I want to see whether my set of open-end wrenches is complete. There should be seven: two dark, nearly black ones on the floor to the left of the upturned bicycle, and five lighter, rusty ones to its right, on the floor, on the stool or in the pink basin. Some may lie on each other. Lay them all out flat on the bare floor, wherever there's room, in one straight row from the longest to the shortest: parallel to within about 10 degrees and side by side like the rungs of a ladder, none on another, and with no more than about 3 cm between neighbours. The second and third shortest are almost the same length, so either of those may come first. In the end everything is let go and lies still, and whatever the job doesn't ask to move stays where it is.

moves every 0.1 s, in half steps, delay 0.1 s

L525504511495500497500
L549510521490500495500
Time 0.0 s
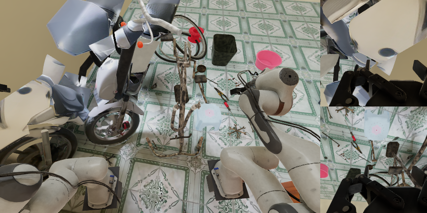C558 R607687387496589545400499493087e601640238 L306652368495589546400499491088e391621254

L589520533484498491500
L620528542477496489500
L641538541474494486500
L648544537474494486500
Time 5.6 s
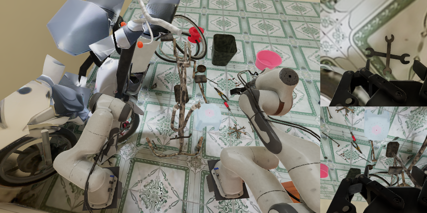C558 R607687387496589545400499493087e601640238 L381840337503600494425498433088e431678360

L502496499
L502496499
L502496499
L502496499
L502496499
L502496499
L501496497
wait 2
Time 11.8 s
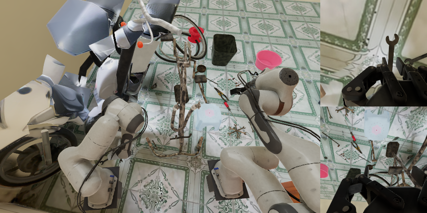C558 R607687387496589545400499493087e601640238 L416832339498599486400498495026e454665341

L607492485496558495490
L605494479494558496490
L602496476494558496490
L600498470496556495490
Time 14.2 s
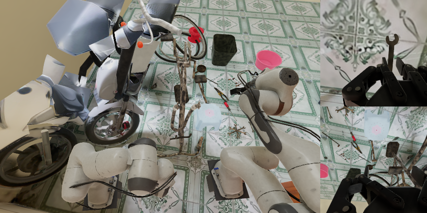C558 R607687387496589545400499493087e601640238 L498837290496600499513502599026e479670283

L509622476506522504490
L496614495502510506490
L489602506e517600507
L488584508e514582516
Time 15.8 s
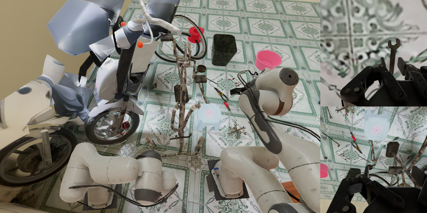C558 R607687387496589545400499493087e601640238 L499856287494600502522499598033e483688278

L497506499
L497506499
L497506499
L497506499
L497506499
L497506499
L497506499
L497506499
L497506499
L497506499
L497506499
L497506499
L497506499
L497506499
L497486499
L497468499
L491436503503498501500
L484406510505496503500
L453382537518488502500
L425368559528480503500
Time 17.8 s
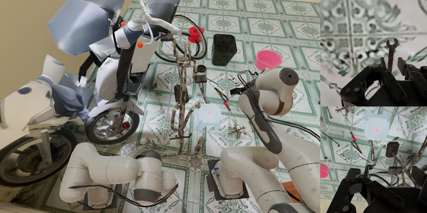C558 R607687387496589545400499493087e601640238 L499853288494600503521498598033e482686278

L399378583532472502500
L383396599532468502500
L382416612522466501500e490440621
L385430623509464501500e484446664
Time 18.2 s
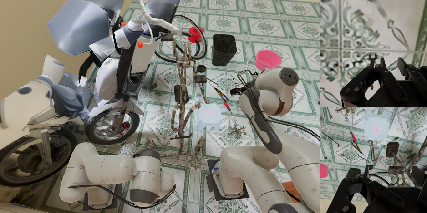C558 R607687387496589545400499493087e601640238 L487841299493598519509482598033e481677280

L391440628494464500500
L393442627483466499500
L387446614477466499540
L382448606473468501540e393422695
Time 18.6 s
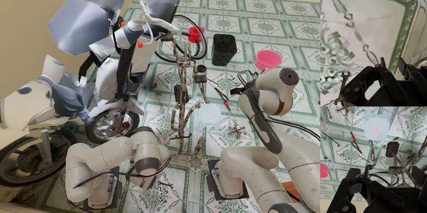C558 R607687387496589545400499493087e601640238 L468837322488598515490484598036e475675311

L371454586471470501540
L364460565469474502540
L352466550470476506534
L345472542471478508524
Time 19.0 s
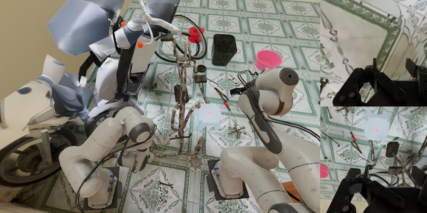C558 R607687387496589545400499493087e601640238 L452836334487599502476495597069e461671336

L341476529474480511515
L342478520476482510506
L342480507481482513500
L341482499484482516500
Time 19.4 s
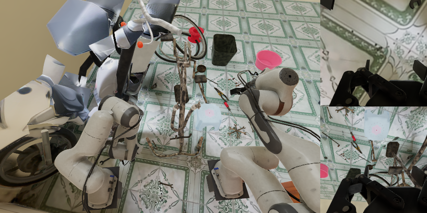C558 R607687387496589545400499493087e601640238 L428837341483598489464504593088e444670351

L339486487489484518500
L339492481492484520500
L345504472494484521500
L351514470498486520500
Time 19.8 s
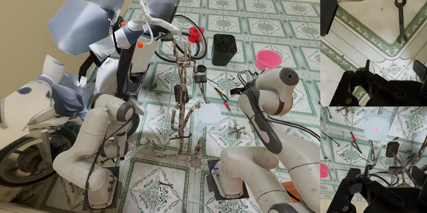C558 R607687387496589545400499493087e601640238 L402837340475595482453505588088e434673358

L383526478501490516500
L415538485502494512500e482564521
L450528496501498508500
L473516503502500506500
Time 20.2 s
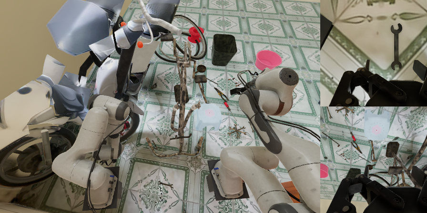C558 R607687387496589545400499493087e601640238 L388842336471593480448502586088e428681362

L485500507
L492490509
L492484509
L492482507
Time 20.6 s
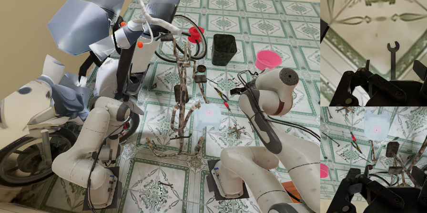C558 R607687387496589545400499493087e601640238 L387845336470593480448502585088e428685362

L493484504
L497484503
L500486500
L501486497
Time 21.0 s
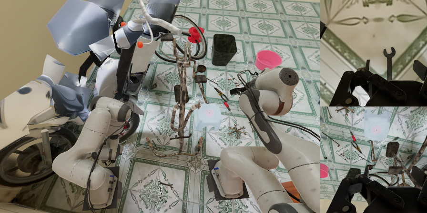C558 R607687387496589545400499493087e601640238 L386844337468593481448500586088e430684362

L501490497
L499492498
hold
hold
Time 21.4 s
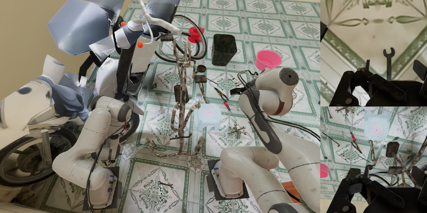C558 R607687387496589545400499493087e601640238 L386842337468593481449500586088e430683361

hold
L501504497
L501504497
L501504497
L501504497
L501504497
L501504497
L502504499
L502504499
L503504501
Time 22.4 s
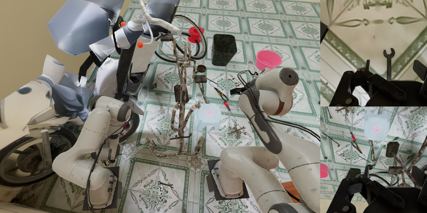C558 R607687387496589545400499493087e601640238 L386842337468593481448500586088e430683361

L503504501
L503504501
L513518513500500500469
L521534525500500500468
L531550534500500500472
L532562540501502502482
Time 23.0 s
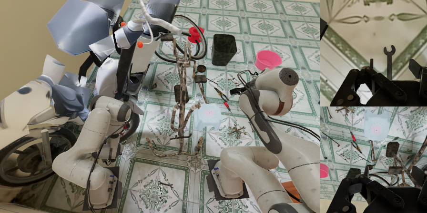C558 R607687387496589545400499493087e601640238 L388844339470593480448501585070e430683361

L522562528501502504492
L509560514502502506500
L499552503503500508500
L490546497503498508500
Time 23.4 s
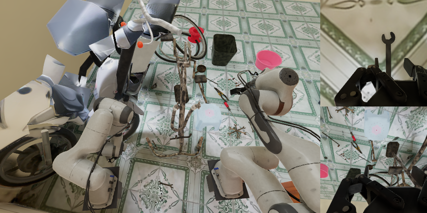C558 R607687387496589545400499493087e601640238 L392852343471594480449503586057e433688361

L490538497502498506500
L491532499504498505500
L493528498504498505500
L493524498504498505500
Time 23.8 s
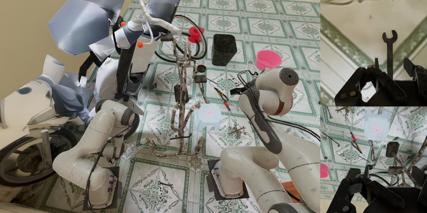C558 R607687387496589545400499493087e601640238 L392856343471593480449502586057e433693361

L493524498504498505500
L494522500
L494518500
L495514497
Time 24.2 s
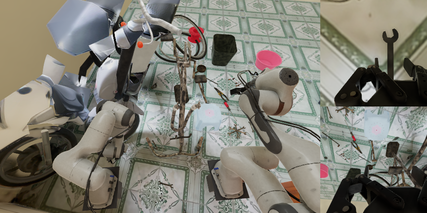C558 R607687387496589545400499493087e601640238 L392858343470593480449502586057e433695361

L495508497504500505460
L495506497504500505460
L496504495501500504460
L498502488499500504460
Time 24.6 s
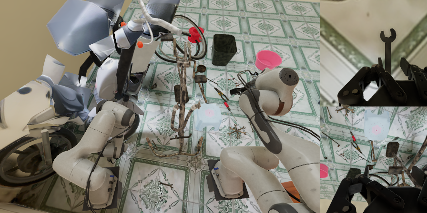C558 R607687387496589545400499493087e601640238 L391857345470594481448500585034e433695361

L504486486499500503467
L507468489499500503468
L512444492499500503469
L514420497499500504469
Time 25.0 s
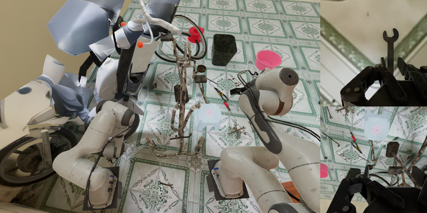C558 R607687387496589545400499493087e601640238 L392857344470594481448501585032e434693361

L513416500
L510418499
L503436497
L494454494
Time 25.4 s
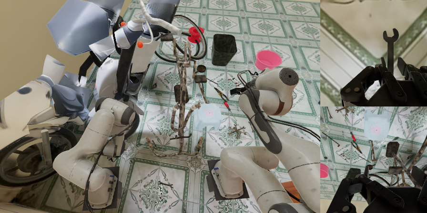C558 R607687387496589545400499493087e601640238 L395848345471594481448501586032e435685360

L489470493
L487478494
L487482494
L488484496
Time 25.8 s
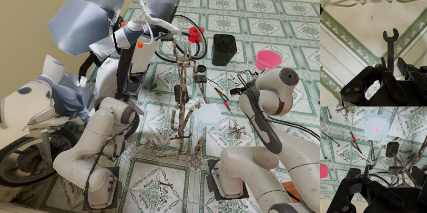C558 R607687387496589545400499493087e601640238 L395846345470593480448502585032e436682359

L491484499
L496488499
L500492500
hold
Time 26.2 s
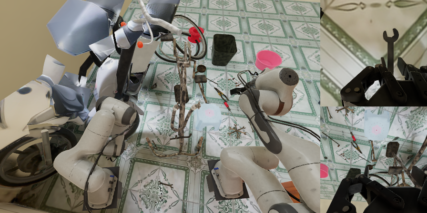C558 R607687387496589545400499493087e601640238 L394844344468593481448500586032e438682358

hold
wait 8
R510518503497508503500 L516486497499504498490
R521534506492516507500 L533466491497506499490
R538564512487528513500 L573454478496514499490
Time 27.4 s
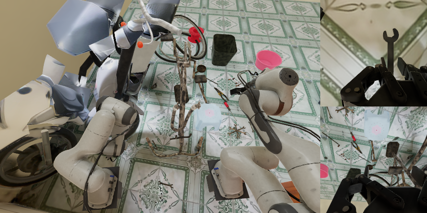C558 R607688386496589544400498495087e600639239 L394843344468593481448500586032e441679356

R553588520482538517500 L611446465494522500490
R563606525479546518500 L640446451494526500490
R567614530477550520500 L652450442494528500490
R567616530477554520500 L649456435494530500490
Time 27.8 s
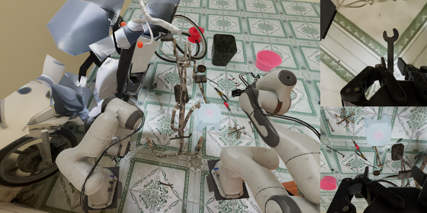C558 R614698387497592539401492511087e598635244 L409839340467592480456504590032e450674348

R570616531477554520500 L642460433494530500490
R569616529479556518500 L637464430495528497490
R569616529479556518500 L634468427497526497490
R568616528480556515500 L630474422499526496490
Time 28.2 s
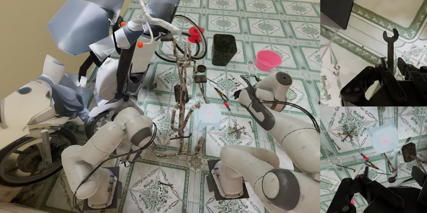C558 R624716390497595530410485540087e596623260 L433834329465592483473508596032e466666326

R570616527480556515500 L629480418501526496490
R573614528481556513500 L629490412503526495490
R574614530481558513500 L627498408503526495490
R574614530481558513500 L626506405505526496490
